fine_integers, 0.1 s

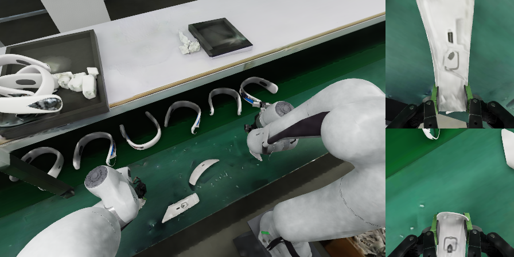R 423 -424 78, 30 -10 -95, -45 -89 -4, 40. L 336 214 77, -7 -11 -99, 56 -83 6, 40. Camera 84 86 952, 48 -23 -85, -43 -90 0
42338,-42401,7775,29833,-7248,4915,4031,33556,21389,7721,29157,8931,-1496,4040

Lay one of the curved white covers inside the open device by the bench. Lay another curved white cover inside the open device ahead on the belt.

42146,-42390,8084,29837,-7170,4920,3178,33428,21505,8052,29162,8974,-1430,3052
